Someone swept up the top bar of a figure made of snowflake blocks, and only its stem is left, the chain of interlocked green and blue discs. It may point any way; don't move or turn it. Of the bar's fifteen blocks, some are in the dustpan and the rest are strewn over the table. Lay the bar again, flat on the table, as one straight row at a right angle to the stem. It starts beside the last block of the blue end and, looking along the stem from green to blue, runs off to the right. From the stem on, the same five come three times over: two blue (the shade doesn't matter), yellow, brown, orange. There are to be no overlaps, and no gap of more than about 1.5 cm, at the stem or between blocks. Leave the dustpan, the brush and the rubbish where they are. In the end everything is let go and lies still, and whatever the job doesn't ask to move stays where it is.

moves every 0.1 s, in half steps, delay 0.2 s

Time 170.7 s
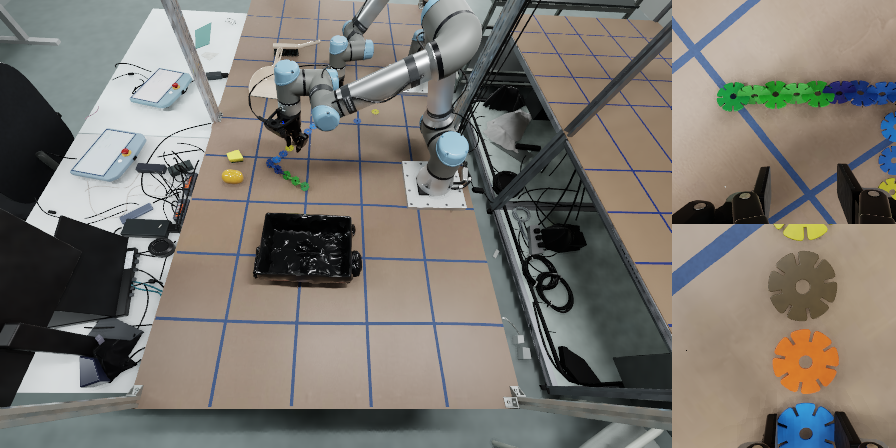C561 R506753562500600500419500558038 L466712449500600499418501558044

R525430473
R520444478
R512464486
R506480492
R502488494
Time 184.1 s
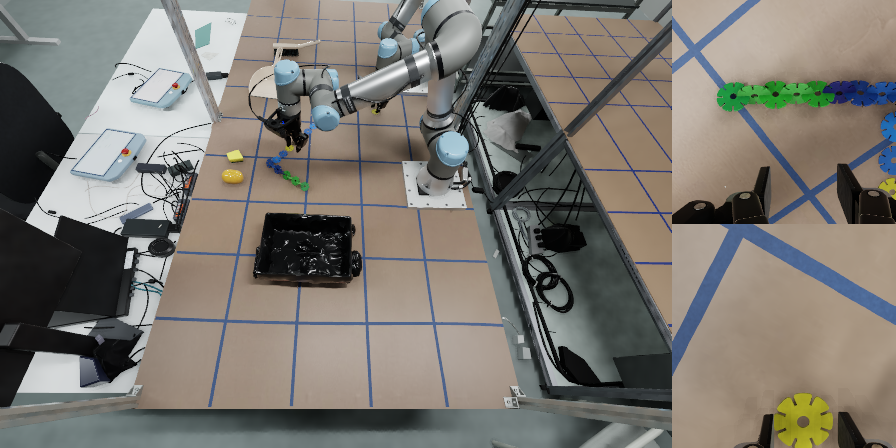C561 R558750556501600500450500587043 L466712449500600499418501558044

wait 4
R500502500
R500504500
R500506500
R500508500
R500510500
R500510500
R500510500
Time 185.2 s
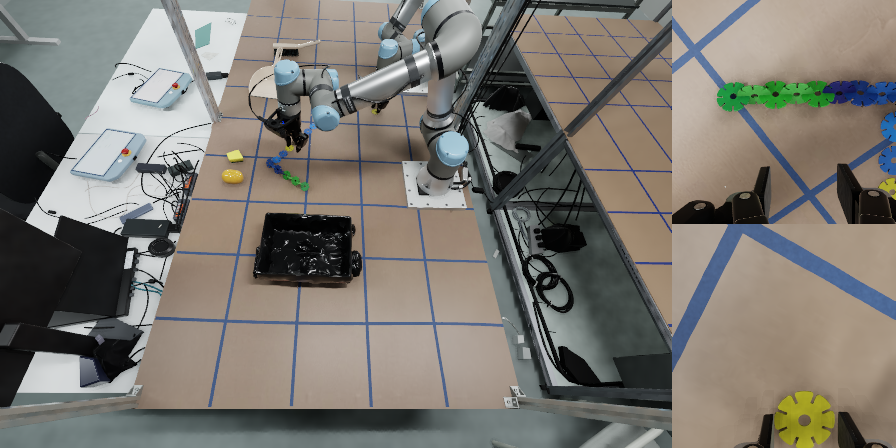C561 R559751556500600500451500587043 L466712449500600499418501558044

R500510500
R502510500
R502510500
R502510502
R502508502
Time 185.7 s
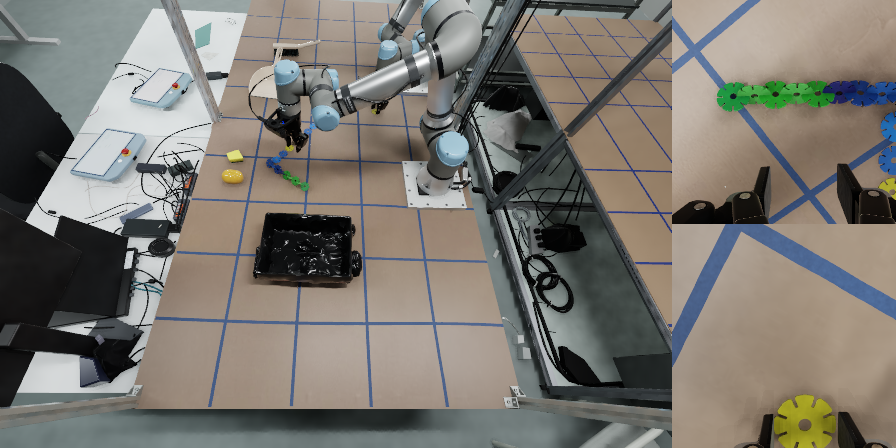C561 R559752556500600500451500587043 L466712449500600499418501558044

R502508500
R500506500
hold
hold
hold
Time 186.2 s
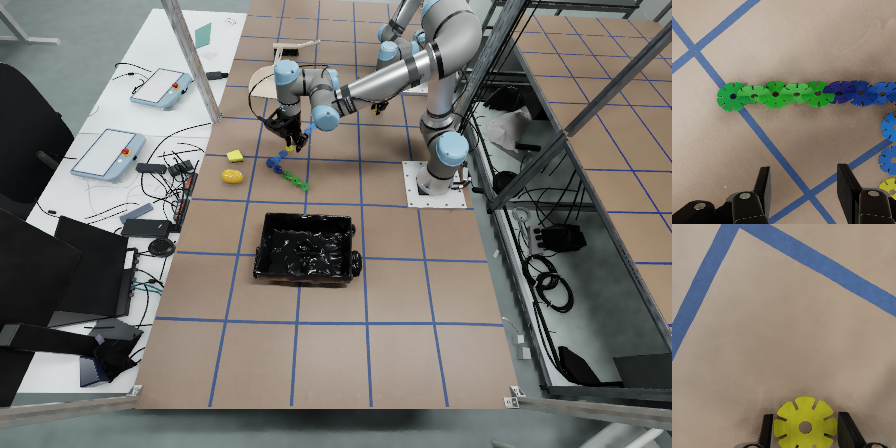C561 R559753556500600500451500587043 L466712449500600499418501558044

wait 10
R500500500
hold
hold
hold
hold
R502498500
hold
hold
hold
hold
hold
R500494500500500500494
R500492500500500500494
R500482500500500500494
R498474498
R478448510
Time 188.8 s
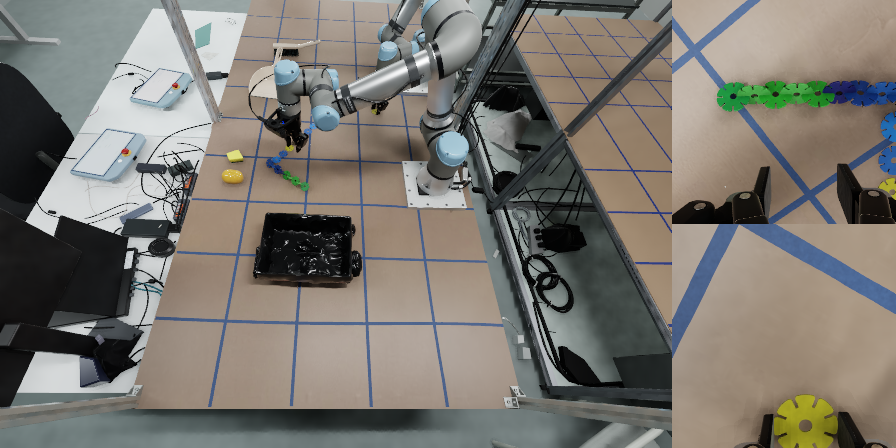C561 R559753556501600500451500587043 L466712449500600499418501558044

R460426521
R462434521
R468450517
R480470510
R488484506
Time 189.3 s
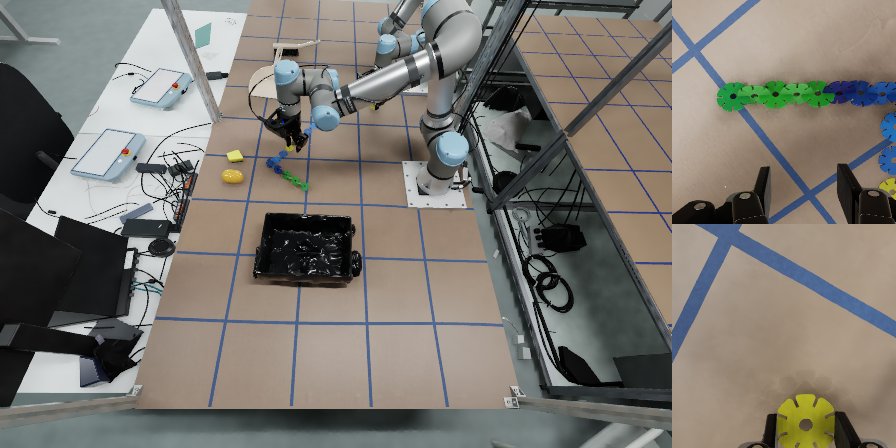C561 R556746558501600500451500587038 L466712449500600499418501558044

R494492502
R496494500
R498496500
hold
hold
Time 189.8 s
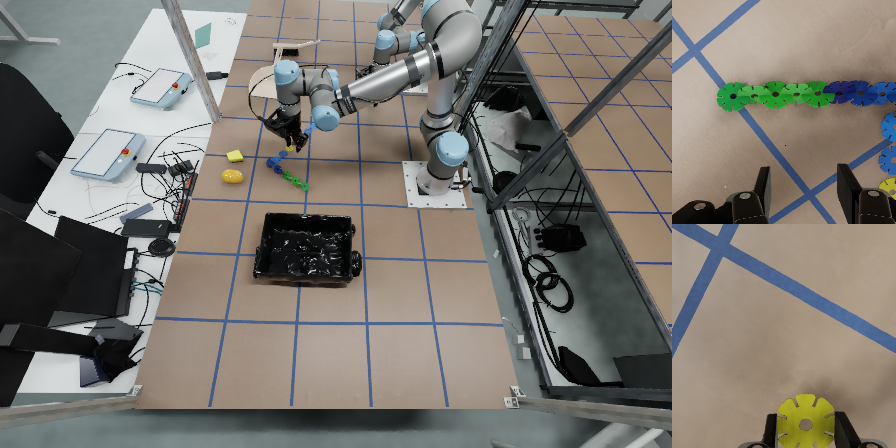C561 R555744559501600500451500587038 L466712449500600499418501558044

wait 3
R494502502
R478504506500494500500
R454508517500484500500
R427512530500474500500
R401516546500466500500
R381522561500460500500
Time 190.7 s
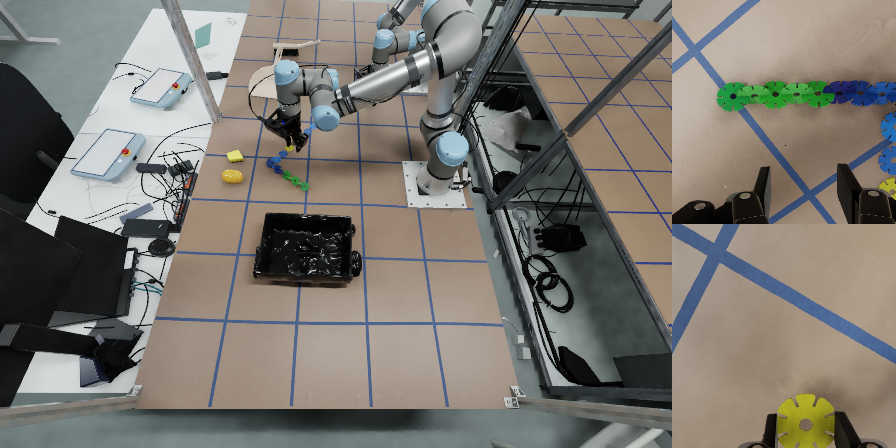C561 R552744560501600500449500586038 L466712449500600499418501558044

R370526575500454500500
R366528585500452500500
R372530591500452500500
R384528591500456500500
R402526582500462500500
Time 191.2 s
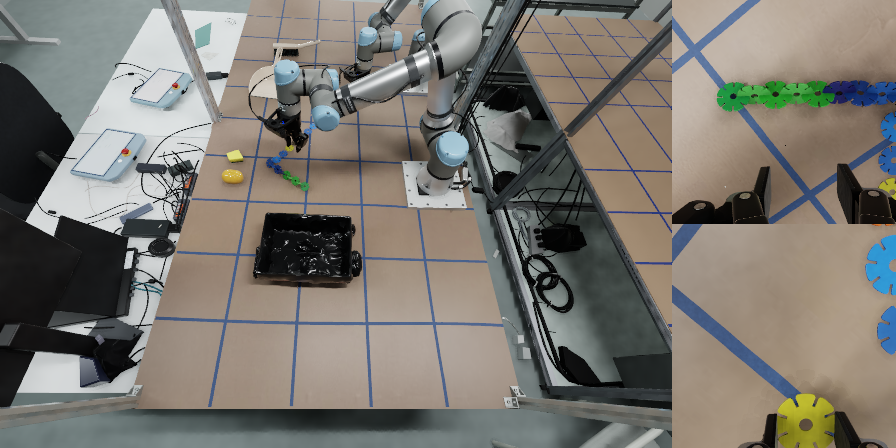C561 R535747569500600500432500573038 L466712449500600499418501558044

R427520564500472500500
R453514543500482500500
R473510527500490500500
R486506514
R492504506
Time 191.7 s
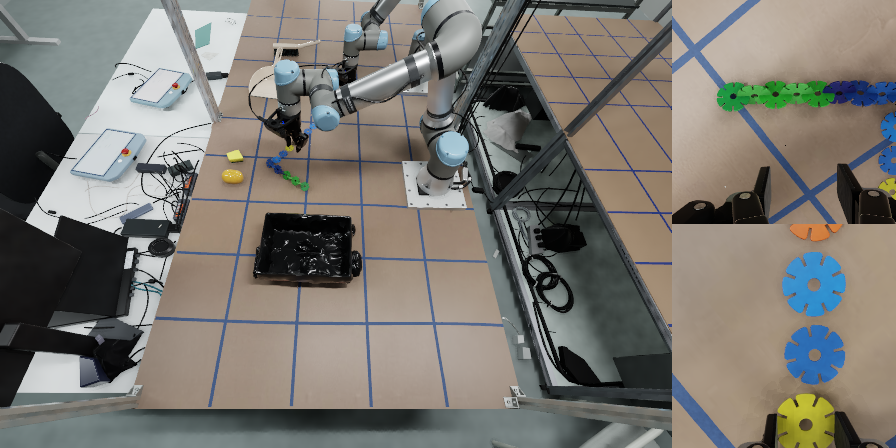C561 R521750580500600500420500560038 L466712449500600499418501558044

R496502504
hold
hold
hold
hold
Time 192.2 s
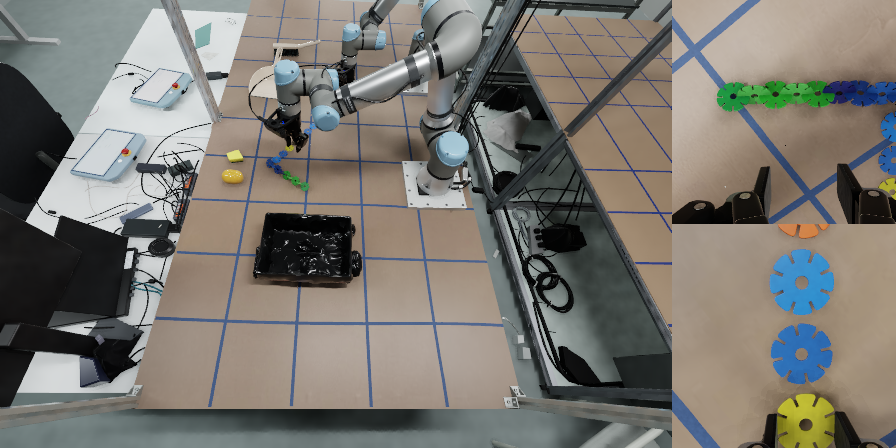C561 R520750581500600500419500558038 L466712449500600499418501558044

hold
R502506500
R502516502
R504520502
R504518502
R506514502
R504508500
R504506500
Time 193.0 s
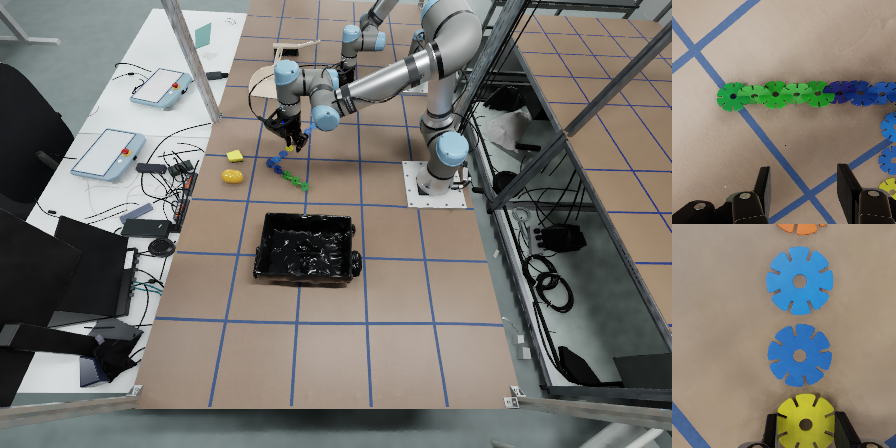C561 R520752581500600500419500558038 L466712449500600499418501558044

R504504500
R504502500
hold
hold
hold
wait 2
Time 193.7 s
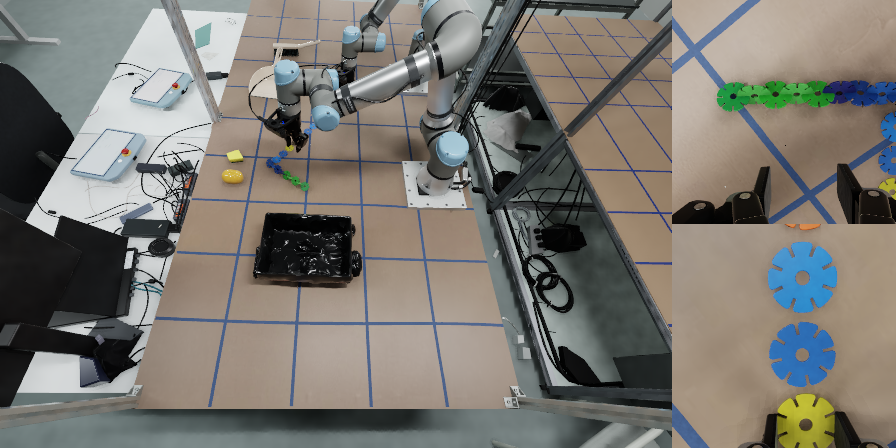C561 R520753581500600500419500558038 L466712449500600499418501558044

R500492500500500500505
R500486500500500500505
R482456508500500500505
R462428517500500500505
R462432517
R468446515
R480466508
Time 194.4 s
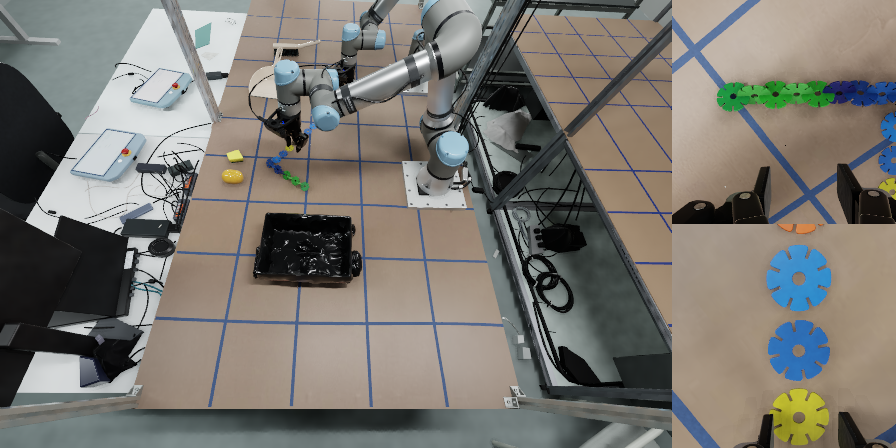C561 R519749582501600500419501558043 L466712449500600499418501558044

R488482504
R492490502
R494496502
hold
hold
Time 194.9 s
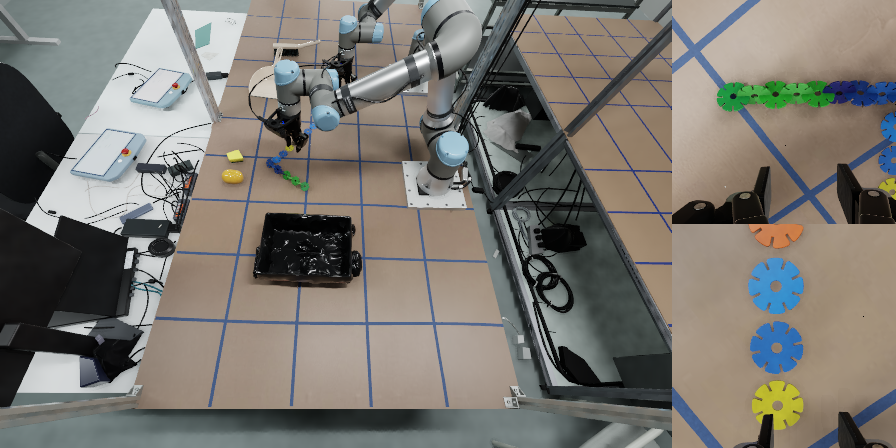C561 R516744583501600500419501558043 L466712449500600499418501558044

hold
hold
hold
R502502500
R504504500
R504502500
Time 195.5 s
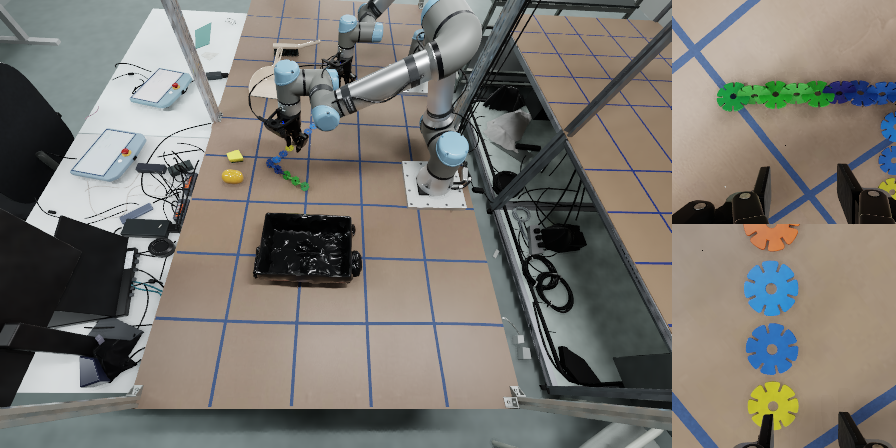C561 R515743584500600500419500558043 L466712449500600499418501558044

R504502500
hold
hold
hold
hold
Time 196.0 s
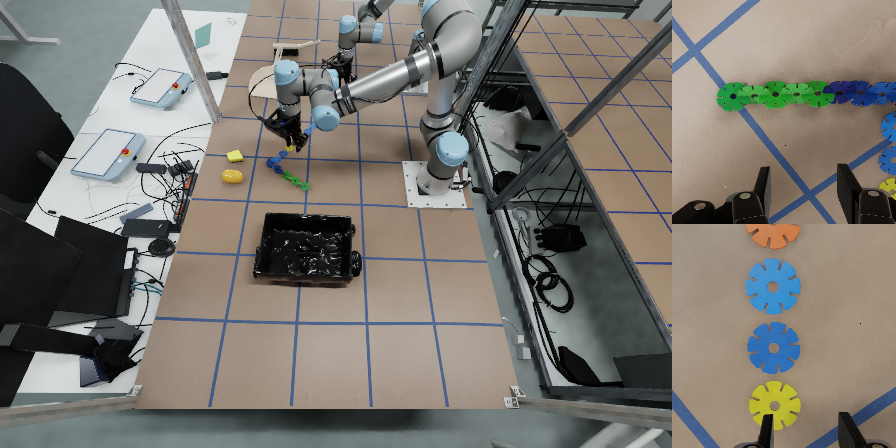C561 R516744584501600500419500558043 L466712449500600499418501558044

hold
R474498507500502500500
R413500528500512500500
R329506562500522502500
R252518601500534502500
R286518593500530502500
R265532619500534500500
R277540629500534500500
R326534606500528500500
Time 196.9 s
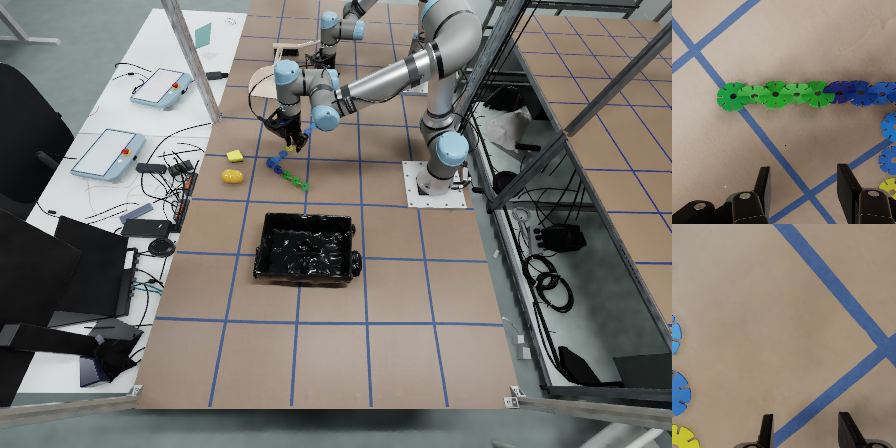C561 R492745592500600500426500567043 L466712449500600499418501558044

R360532591500522500500
R411522562500514500500
R447514537500508500500
R470508523
R484504512
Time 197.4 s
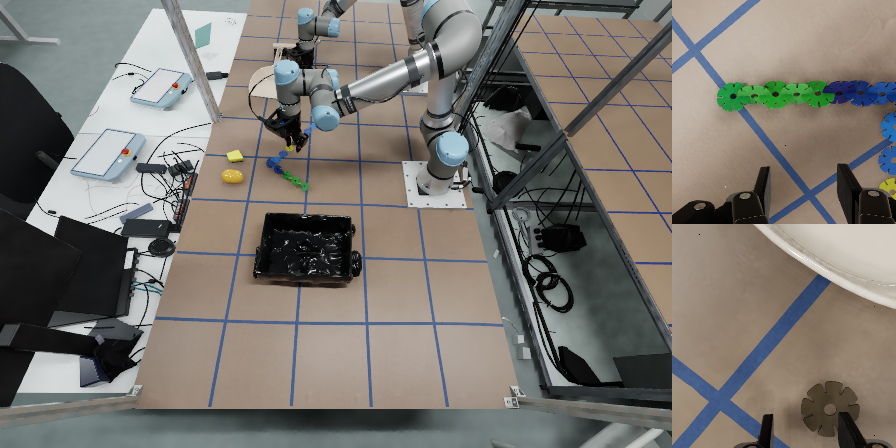C561 R468750607501600500435500576043 L466712449500600499418501558044

R490502506
R494502504
R496500502
hold
hold
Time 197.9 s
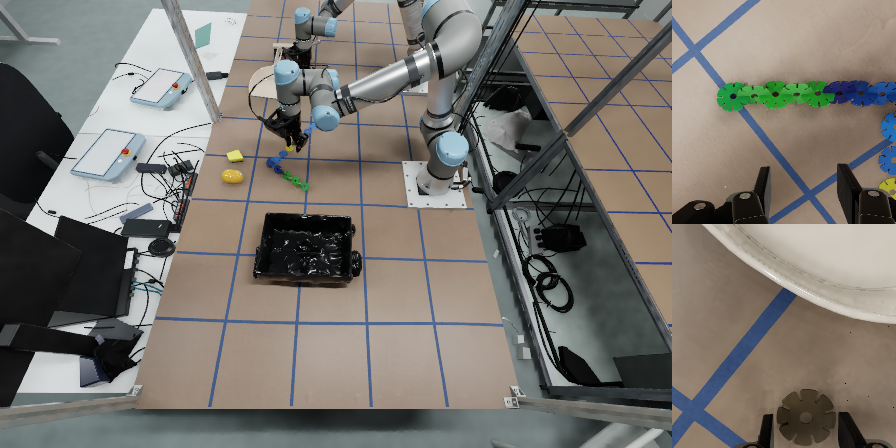C561 R465751609501600500436500577043 L466712449500600499418501558044

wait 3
R500502500
R500504500
R500508500
R500510500
R500510500
R502510500
R502510500
R502510500
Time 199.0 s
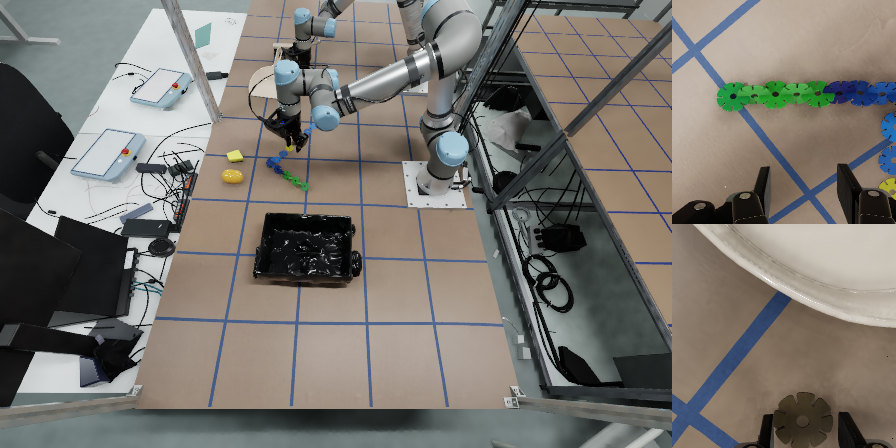C561 R465751609500600500436500577043 L466712449500600499418501558044

R502512500
R502512500
R502512500
R502510500
R502510500
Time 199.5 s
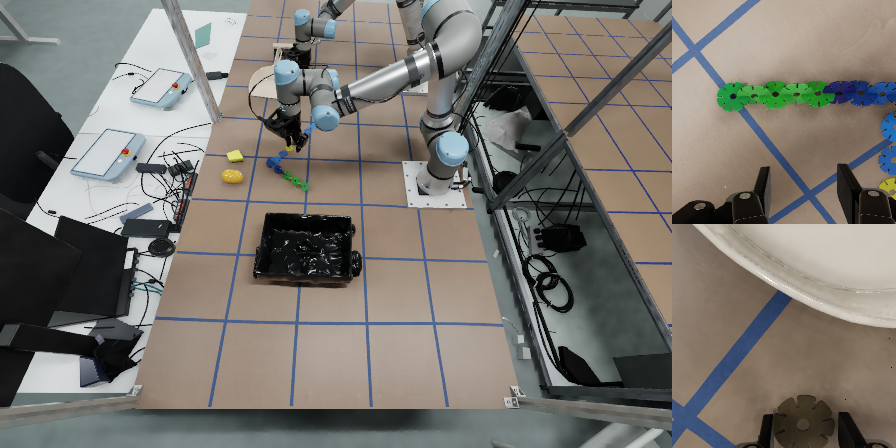C561 R465753609500600500436500577043 L466712449500600499418501558044

R502508500
R502506500
R502504500
hold
hold
